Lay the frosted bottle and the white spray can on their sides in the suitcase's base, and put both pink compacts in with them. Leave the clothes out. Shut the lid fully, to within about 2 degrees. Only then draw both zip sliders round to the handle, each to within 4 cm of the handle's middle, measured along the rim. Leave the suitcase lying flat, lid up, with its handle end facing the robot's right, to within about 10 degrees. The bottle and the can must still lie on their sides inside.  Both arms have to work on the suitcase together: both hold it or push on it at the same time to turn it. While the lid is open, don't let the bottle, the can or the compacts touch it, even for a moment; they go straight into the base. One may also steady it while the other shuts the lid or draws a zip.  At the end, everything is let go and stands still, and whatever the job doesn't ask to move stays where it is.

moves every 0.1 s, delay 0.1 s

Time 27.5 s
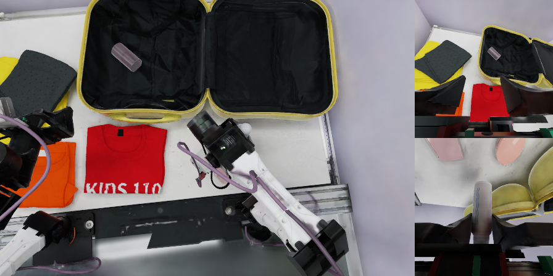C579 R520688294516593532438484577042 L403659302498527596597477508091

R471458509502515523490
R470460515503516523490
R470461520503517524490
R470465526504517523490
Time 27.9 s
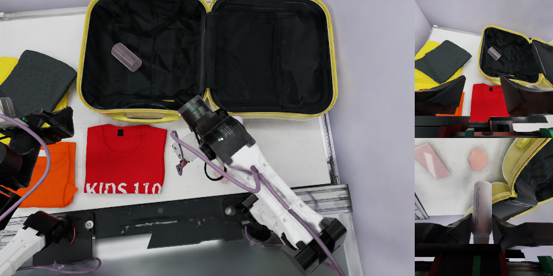C579 R510679298499595532453471584042 L403659302498527596597477508091

R472468531504518523490
R479473528505515519490
R477477534506514519490
R475479538506514519490
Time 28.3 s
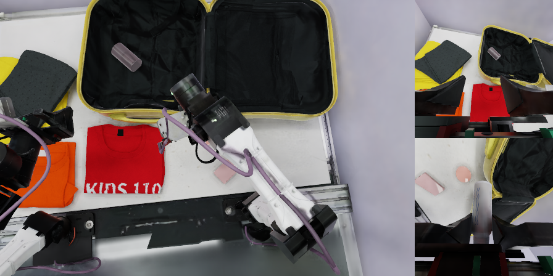C579 R501674304487594531472467590042 L403659302498527596597477508091

R475479541507514518490
R473482545507514519490
R473485546508514519490
R472485548508514519490
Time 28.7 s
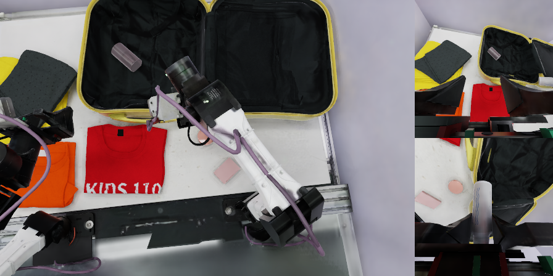C579 R494676313480593531487466593042 L403659302498527596597477508091

R471487550508515519490
R471487552508515520490
R471487553508515521490
R478483543508511517490
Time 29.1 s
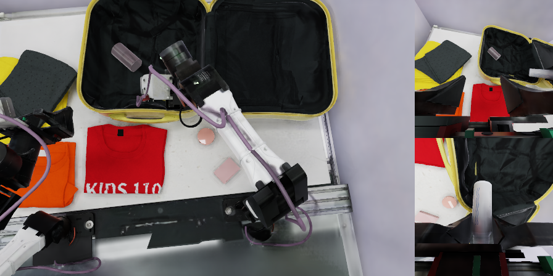C579 R486680323473591532503467594042 L403659302498527596597477508091

R478482544509511517490
R476482545509511517490
R473485552509513519490
R479483546509511516490
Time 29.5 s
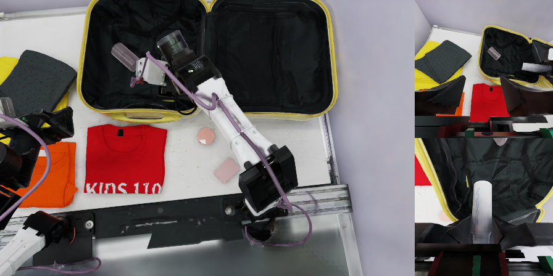C579 R480684332466588534516470594042 L403659302498527596597477508091

R479484546509511517490
R478482548509512518490
R474482555509513520490
R479480548510511517490
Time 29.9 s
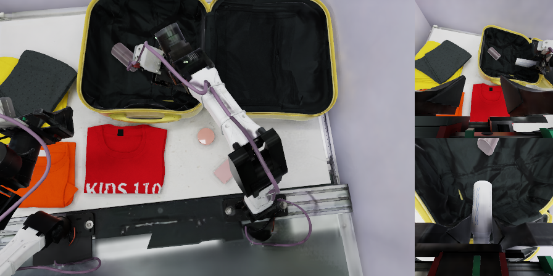C579 R474690341461585536528473592042 L403659302498527596597477508091

R480482548509511517490
R479481548509511518490
R475482555510512520490
R481479548510510517490
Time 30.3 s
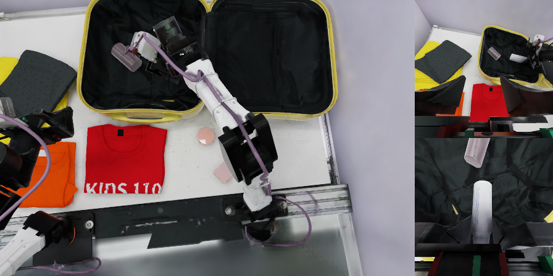C579 R468695349456581539540479589042 L403659302498527596597477508091

R482480548510511517490
R480477550510511518490
R476477557511512520490
R475481560511513522490
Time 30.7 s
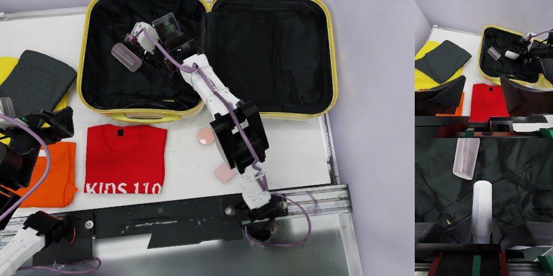C579 R463701358451576542550484585042 L403659302498527596597477508091

R476484559510514522490
R477481558510514522490
R476477560512514524490
R477473560513514524490
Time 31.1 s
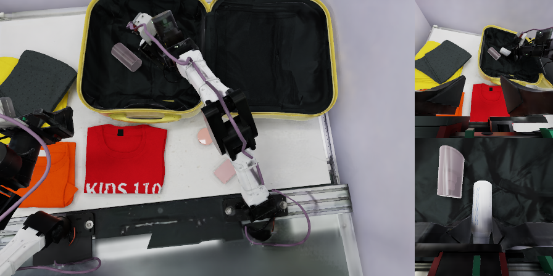C579 R456709368447570547561494579042 L403659302498527596597477508091

R480469555514512523490
R487471547513510518490
R493475537512507513490
R497478531510506510490
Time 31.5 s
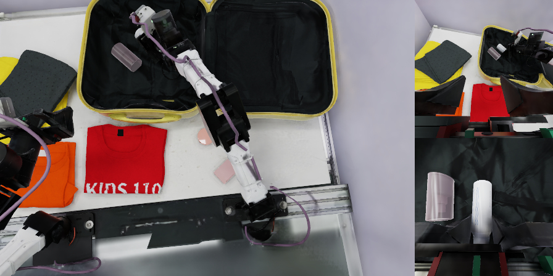C579 R450713378442561554569502572042 L403659302498527596597477508091

R499476527510504507490
R502480523509504505490
R504484520508503504490
R505487519507503503490
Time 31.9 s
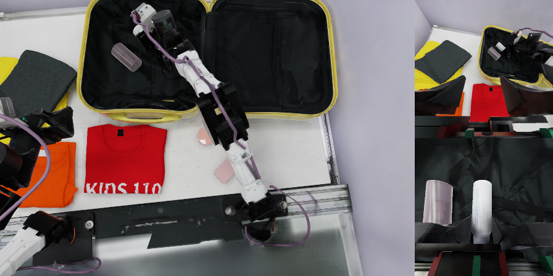C579 R449713380440557556570503571042 L403659302498527596597477508091

R505490518506503503490
R506492516506503502490
R507495515505503502490
R507498514504503501490
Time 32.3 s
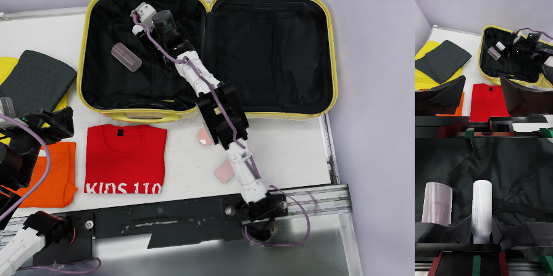C579 R448713381440555558570502571042 L403659302498527596597477508091

R508498513504503501521
R508498512503503501521
R509498511503503501518
R510498511503503500500
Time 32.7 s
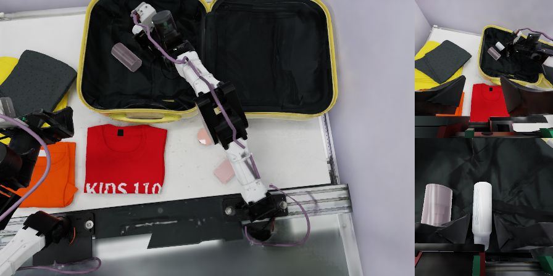C579 R448713382439554558570502572061 L403659302498527596597477508091

R510498511502503500500
R510498510502503500500
R510498510502503500500
R509498509502503500500
